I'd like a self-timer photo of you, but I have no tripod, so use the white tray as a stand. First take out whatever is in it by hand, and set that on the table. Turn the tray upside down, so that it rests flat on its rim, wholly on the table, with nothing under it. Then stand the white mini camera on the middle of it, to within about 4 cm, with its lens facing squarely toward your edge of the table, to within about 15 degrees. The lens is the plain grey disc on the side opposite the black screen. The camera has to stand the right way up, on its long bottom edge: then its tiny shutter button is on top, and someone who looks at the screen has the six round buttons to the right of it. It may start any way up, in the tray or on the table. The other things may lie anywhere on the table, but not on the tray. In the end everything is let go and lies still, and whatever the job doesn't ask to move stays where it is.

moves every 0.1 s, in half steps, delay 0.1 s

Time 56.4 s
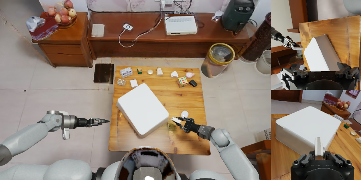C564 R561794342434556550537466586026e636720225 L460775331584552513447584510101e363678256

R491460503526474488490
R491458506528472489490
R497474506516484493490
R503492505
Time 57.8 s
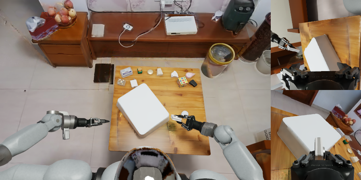C564 R559787343429553547516447583026e637719227 L460775331584552513447584510101e363678256

R479496513526476490490
R481498513526476490490
R481496515526476492490
R481498515524476492490
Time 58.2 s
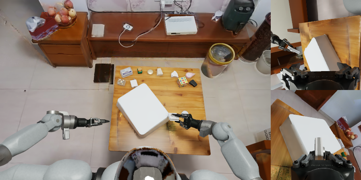C564 R555787345424549542496431573026e635724230 L460775331584552513447584510101e363678256

R481498515524476490490
R479496515526476490490
R479496515526476492490
R479498515524476492490
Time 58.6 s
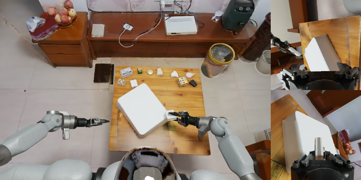C564 R551787348420548537478420556026e633729236 L460775331584552513447584510101e363678256

R481498515524476490490
R479496515526474490490e536452559
R479498513526474490490e555414577
R491508506523474486490
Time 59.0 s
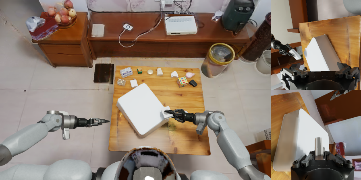C564 R546786351417547531464413534026e635726245 L460775331584552513447584510101e363678256

R486508508523474488490
R484504509524474490490
R486502510524474488490
R484502511524476488490
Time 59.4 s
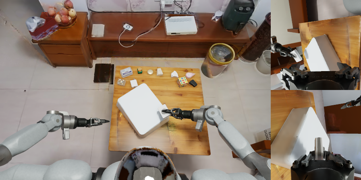C564 R542787353416549523452413509026e639717257 L460775331584552513447584510101e363678256

R483500513524476490490
R480502511524474490490e494490544
R481502513526474490490
R479500513526476490490
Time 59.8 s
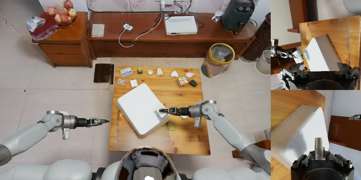C564 R538787355416552516446418483026e638715266 L460775331584552513447584510101e363678256

R479502513524476490490
R479498513524474492490e494482546
R481500515524474490490e495472550
R485504514524476488490
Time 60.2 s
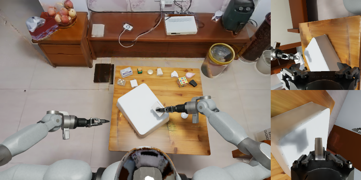C564 R534788358418556510446428458026e636714273 L460775331584552513447584510101e363678256

R479502513526476490490
R480502511526474490490
R480500511524474490490e490478543
R479502513524476490490e490472545
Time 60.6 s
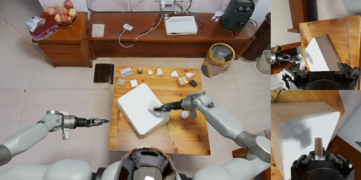C564 R529788360420560506451442435026e634712281 L460775331584552513447584510101e363678256

R482504511524474490490
R482506509524474490490
R481504513526476490490
R482504511524474490490
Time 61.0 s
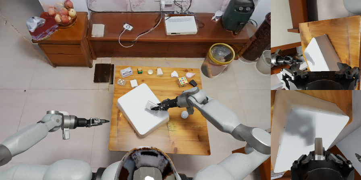C564 R525789362424565504461460417026e631709288 L460775331584552513447584510101e363678256

R480504511524474490490
R481504513526476490490
R482506509524474490490
R481506507524474490490e484484532
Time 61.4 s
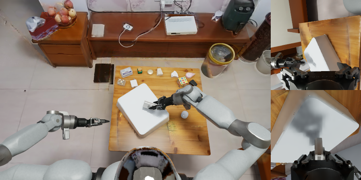C564 R521790364429570502476479405026e628707293 L460775331584552513447584510101e363678256

R480506511526474490490
R484508511526474488490
R474512510520478491490
R472514509513484494490
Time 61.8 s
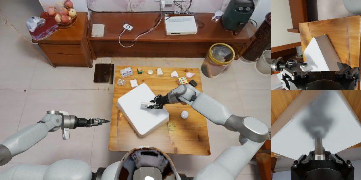C564 R516792366434575503493498400026e625706299 L460775331584552513447584510101e363678256

R482514507509492496490
R492514509
R493514507
R491516506
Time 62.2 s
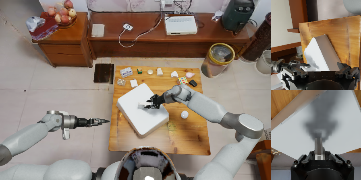C564 R513794367435576503497502400026e622706302 L460775331584552513447584510101e363678256

R495514505
R497512504
R499512504
R500514502
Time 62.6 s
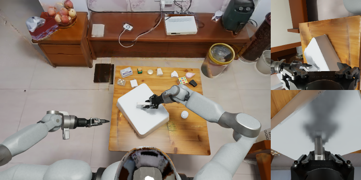C564 R511796368435576503497502400026e621708303 L460775331584552513447584510101e363678256

R500514502
R502512502
R502506502500500500534
R502504500500500500534
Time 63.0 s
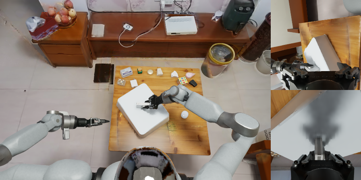C564 R511798368435576503497502400029e620708303 L460775331584552513447584510101e363678256

R502504500498500500529
R502504500498500500512
hold
hold
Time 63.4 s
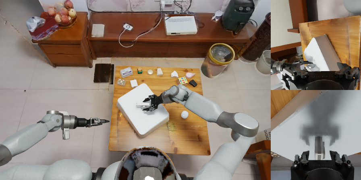C564 R511798369435576503497501400059e620708303 L460775331584552513447584510101e363678256

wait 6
R510486500
R520472500
R526446503
R522428502
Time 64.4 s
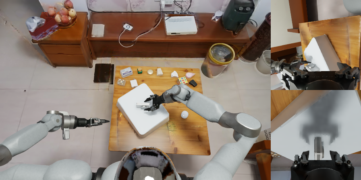C564 R515794368435576502497500400059e622705302 L460775331584552513447584510101e363678256

R513412504
R510406502
R504438503
R500476502
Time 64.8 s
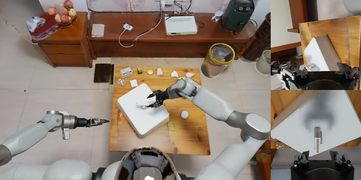C564 R517778369435576503497501400059e626700300 L460775331584552513447584510101e363678256

hold
hold
hold
hold
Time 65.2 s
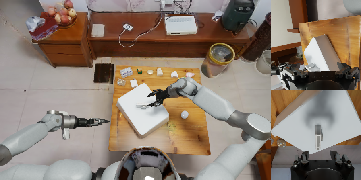C564 R517778368435576503497501400059e626699300 L460775331584552513447584510101e363678256

hold
hold
hold
hold
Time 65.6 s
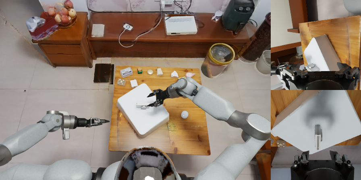C564 R517778368435576503497501400059e626699300 L460775331584552513447584510101e363678256

hold
hold
hold
hold
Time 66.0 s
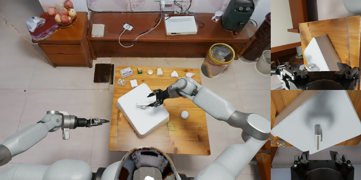C564 R517778368435576503497501400059e626699300 L460775331584552513447584510101e363678256

hold
hold
hold
hold
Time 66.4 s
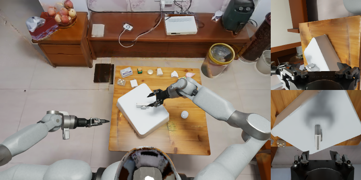C564 R517778368435576503497501400059e626699300 L460775331584552513447584510101e363678256

done
